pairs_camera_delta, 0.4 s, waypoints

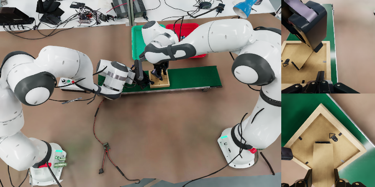R 135 -106 1109, 28 62 74, 65 -68 33, 39. L 68 -66 1121, 81 21 55, 8 89 -45, 0. Camera 1083, -2 -45 -89

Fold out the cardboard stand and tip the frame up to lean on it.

R: position x=-6 y=-6 z=-3 rotation rx=-5.0 ry=+5.5 rz=-2.6 grip=-39 | L: position x=-2 y=+3 z=+4 rotation rx=-0.1 ry=-0.2 rz=+0.3
